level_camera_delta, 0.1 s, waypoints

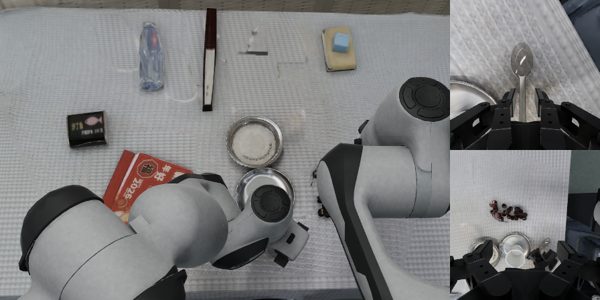R 249 963 314, -2 100 2, -1 2 -100, 85. L 78 1254 252, 0 100 0, -56 0 -83, 26. Camera 1285, 0 94 35, 100 0 0

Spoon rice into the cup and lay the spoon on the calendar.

L504507503500500500500
